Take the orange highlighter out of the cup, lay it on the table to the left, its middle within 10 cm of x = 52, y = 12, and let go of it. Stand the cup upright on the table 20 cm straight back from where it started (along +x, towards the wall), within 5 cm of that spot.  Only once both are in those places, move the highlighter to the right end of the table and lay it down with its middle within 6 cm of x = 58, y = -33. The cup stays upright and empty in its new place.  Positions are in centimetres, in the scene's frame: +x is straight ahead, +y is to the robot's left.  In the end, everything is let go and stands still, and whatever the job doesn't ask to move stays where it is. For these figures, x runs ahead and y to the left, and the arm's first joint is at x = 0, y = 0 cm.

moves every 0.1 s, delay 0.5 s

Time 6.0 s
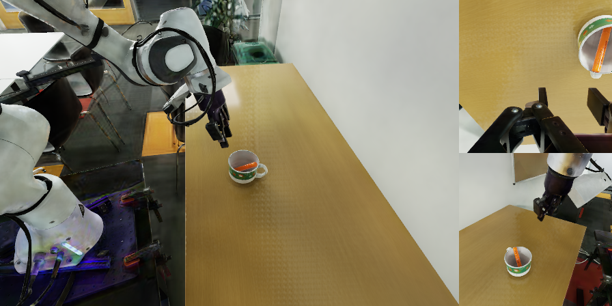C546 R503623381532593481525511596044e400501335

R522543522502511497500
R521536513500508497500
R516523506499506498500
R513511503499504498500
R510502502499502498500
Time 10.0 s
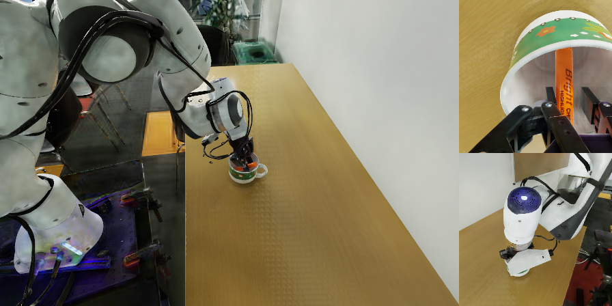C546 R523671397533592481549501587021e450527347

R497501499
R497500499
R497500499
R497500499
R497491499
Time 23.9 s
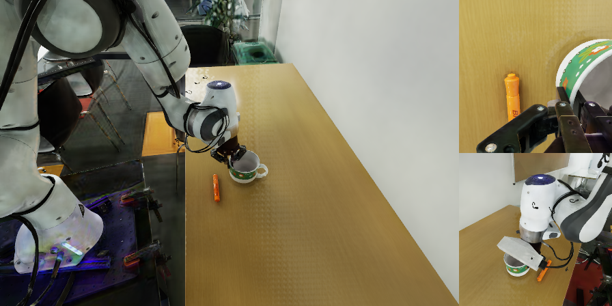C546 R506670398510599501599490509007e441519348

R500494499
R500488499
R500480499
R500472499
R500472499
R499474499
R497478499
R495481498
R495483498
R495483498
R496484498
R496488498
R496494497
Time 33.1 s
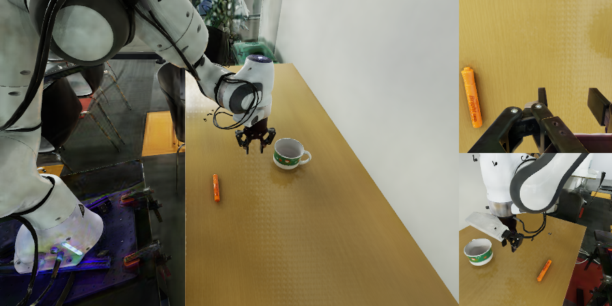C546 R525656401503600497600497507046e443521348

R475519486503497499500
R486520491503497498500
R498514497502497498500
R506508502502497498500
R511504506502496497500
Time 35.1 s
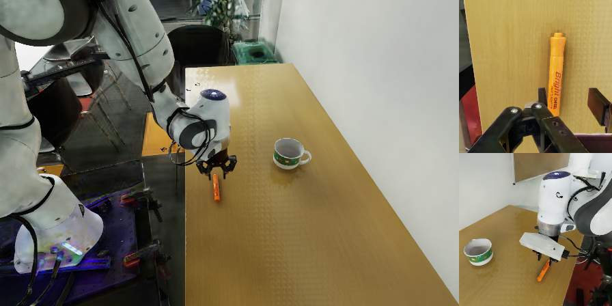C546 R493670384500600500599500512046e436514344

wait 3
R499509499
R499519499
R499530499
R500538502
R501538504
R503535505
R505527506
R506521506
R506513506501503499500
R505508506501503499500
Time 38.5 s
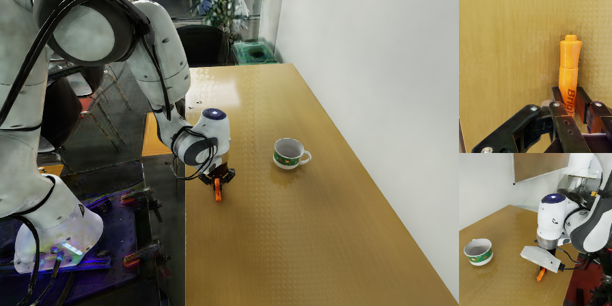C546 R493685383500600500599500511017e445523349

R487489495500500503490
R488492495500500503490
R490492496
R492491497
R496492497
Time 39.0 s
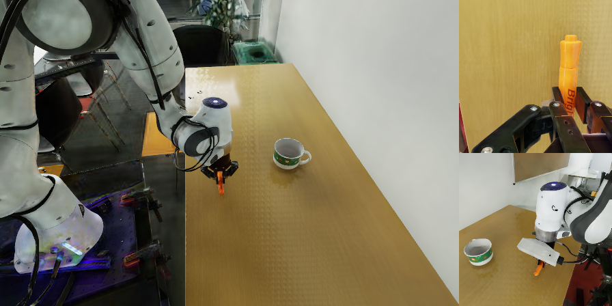C546 R496676384502600500599498511017e440518347

R498495498
R499498499
hold
R500502501
R501502501
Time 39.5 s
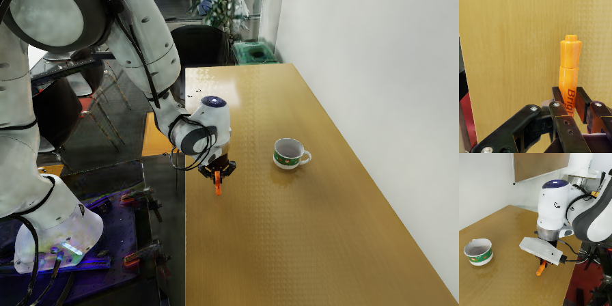C546 R493674383500600500599500510017e439516346

R501502501
R501502501
R501502501
R501502501
R501502501
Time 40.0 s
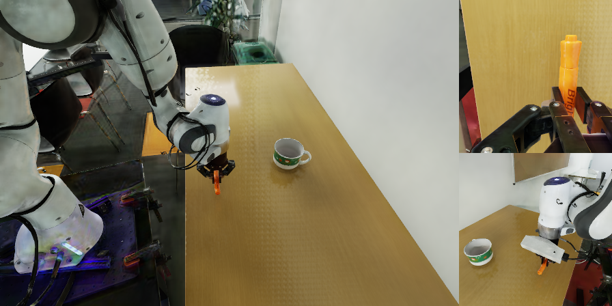C546 R493673383500600500599500511017e438515344

R501502501
R512502488
R522501475
R537501456
R547501443
R554501434
R557502431
R558502431
R559503432
R559504433
R559504433
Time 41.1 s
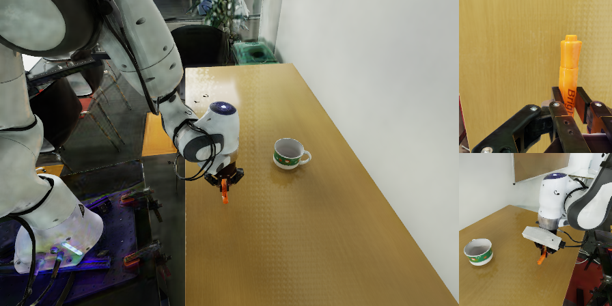C546 R504672368500600500599500511017e440516338

R559505433
R560506432
R560508433
R560510433
R557515438
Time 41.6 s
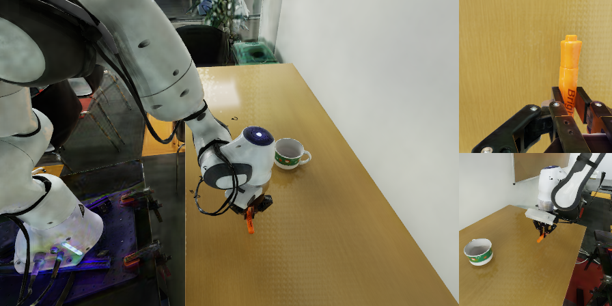C546 R524671340500600500599500510017e447520327

R554519442
R546526453
R539531461
R528533475
R519533485
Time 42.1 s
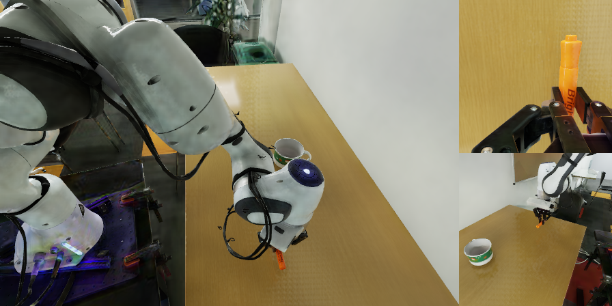C546 R543671314500600500599500510017e454529317

R512527492
R508521495
R507513496
R506508496
R506505496
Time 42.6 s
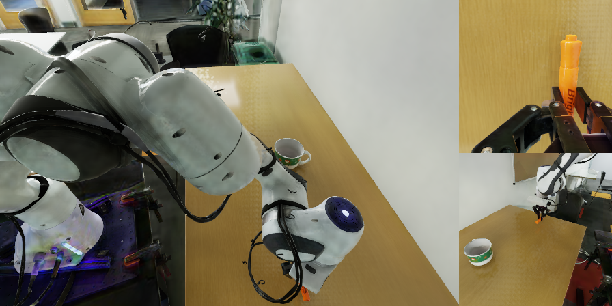C546 R555679300500600501599500510017e461540311

R505504496
R504504496499499500525
R502504496499499500525
R501503497499500501525
R500502499499500501517
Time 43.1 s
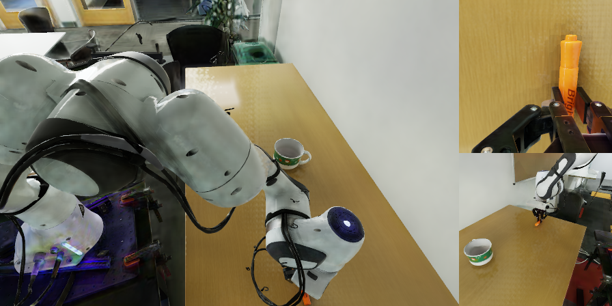C546 R556683300500600501599500511017e464545311

R500501500499500500509
hold
hold
hold
hold
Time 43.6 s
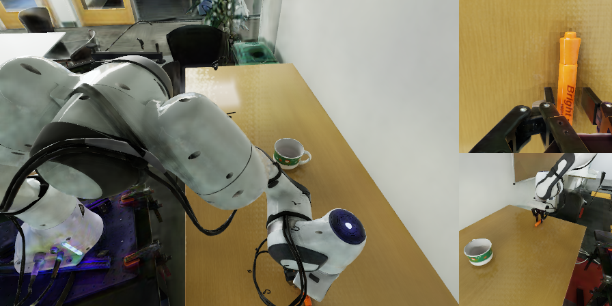C546 R557684299500600500599500511037e465546311

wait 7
R499489501
R499478501
R499463501500500500518
R497451501500500501518
R493445502500500502525
R491444502500500502517
R489450503501500502509
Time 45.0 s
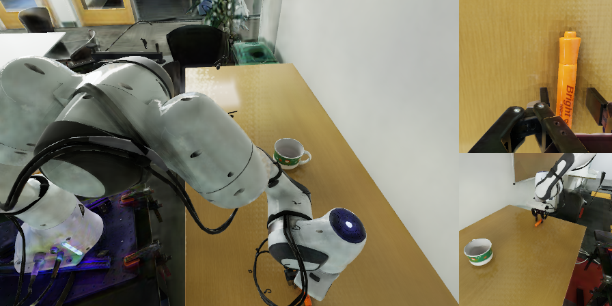C546 R558684299500600500599500511042e464545311

R488457503
R488472502
R489484502
R490493502
R491497502
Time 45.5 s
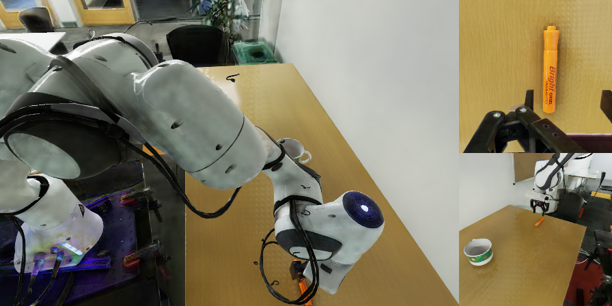C546 R560668298502600499599499511070e460538312

R492498502
R494497501
R496496501
R498496501
R499498501
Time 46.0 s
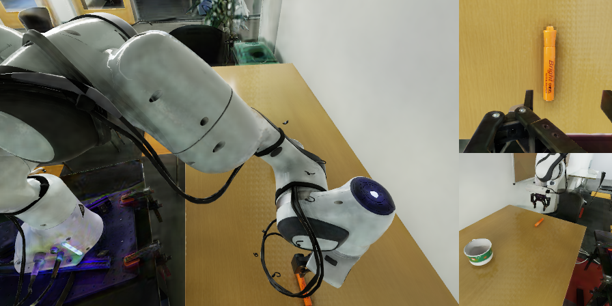C546 R558660299501600500600499510070e457532313

hold
hold
hold
hold
hold
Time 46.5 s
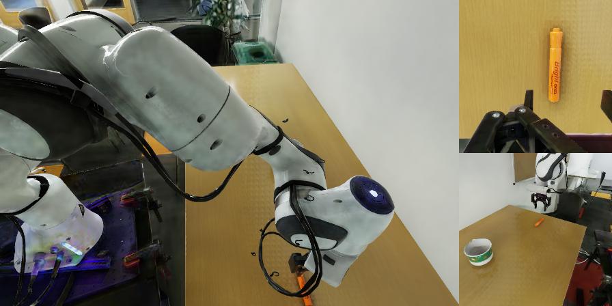C546 R557659299500600500599500511070e456531313

hold
hold
hold
hold
hold
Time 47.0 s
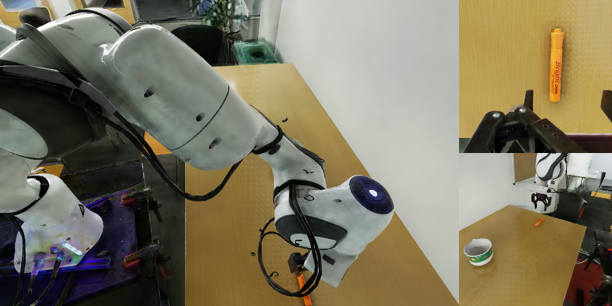C546 R556659299499600500599501511070e456531313

hold
hold
hold
hold
hold
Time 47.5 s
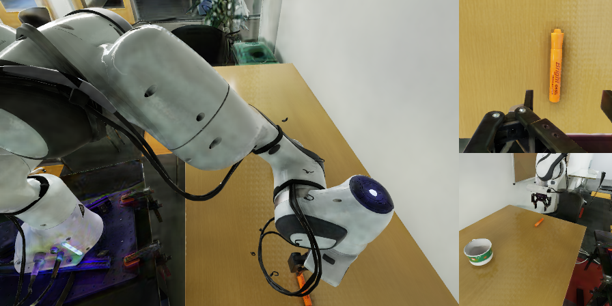C546 R556659299499600500599501511070e456531313

hold
hold
hold
hold
hold
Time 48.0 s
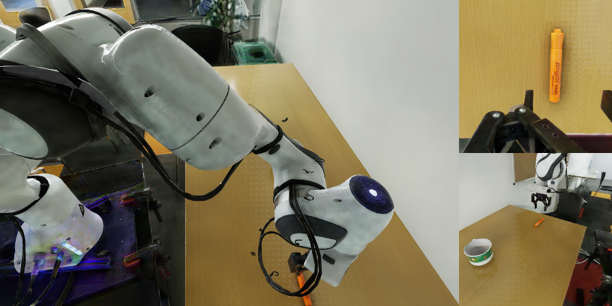C546 R556659299499600500599501511070e456531313

done
